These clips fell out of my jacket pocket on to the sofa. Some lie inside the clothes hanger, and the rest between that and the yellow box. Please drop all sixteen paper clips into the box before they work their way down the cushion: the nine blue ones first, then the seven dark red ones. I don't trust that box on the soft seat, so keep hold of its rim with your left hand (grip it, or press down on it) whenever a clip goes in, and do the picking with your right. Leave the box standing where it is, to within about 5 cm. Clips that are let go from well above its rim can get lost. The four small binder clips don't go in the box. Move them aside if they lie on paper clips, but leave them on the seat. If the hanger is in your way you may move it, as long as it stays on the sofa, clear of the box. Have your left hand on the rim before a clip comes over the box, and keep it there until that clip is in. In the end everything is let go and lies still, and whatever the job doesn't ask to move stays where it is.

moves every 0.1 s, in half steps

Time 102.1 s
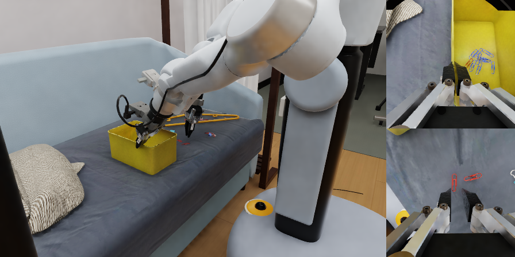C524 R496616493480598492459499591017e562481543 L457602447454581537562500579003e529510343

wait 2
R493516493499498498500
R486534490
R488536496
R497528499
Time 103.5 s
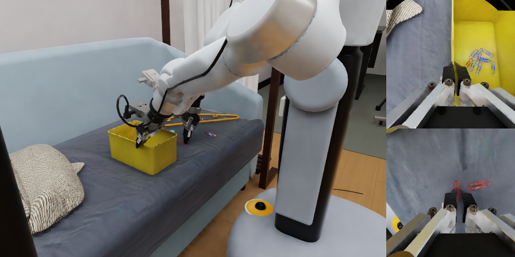C524 R494623492481598491458500591006e560485538 L457602447454581537562500579003e529510343

R502494499500500500494
R503486501500500500494
R501468502
R496454501
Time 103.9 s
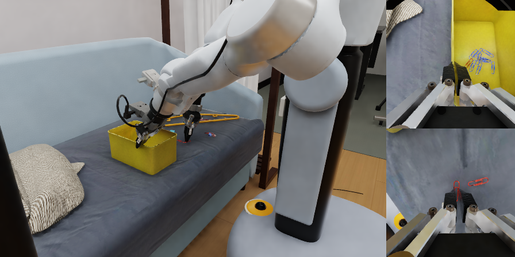C524 R495619492482598491458500591006e560483540 L457602447454581537562500579003e529510343

R493460500
R496470501
R498486501e492480503
R498494501e492486498
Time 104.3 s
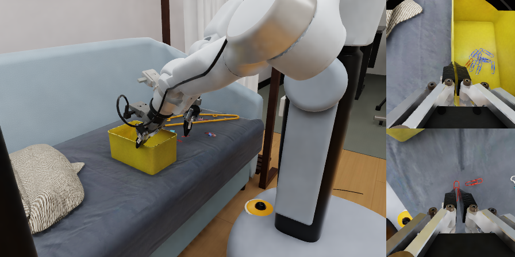C524 R494615492481598491458500591006e560480541 L457602447454581537562500579003e529510343

hold
hold
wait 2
R494486492499500503494
R489474488499502506494
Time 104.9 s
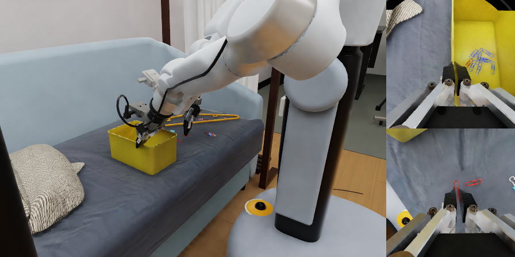C524 R494614492481598491458500591006e560479541 L457602447454581537562500579003e529510343

R474442479497504509494
R461414471496504515494
R444396454493504522494
R438392443493506525494
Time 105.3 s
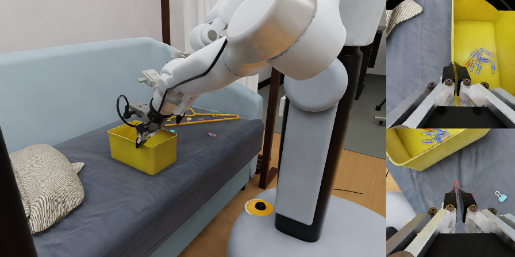C524 R486597484469594489461498592006e560473544 L457602447454581537562500579003e529510343

R427418427494506523494
R418442413493506522494
R425490416494506519494
R436528432494506519494e489576449
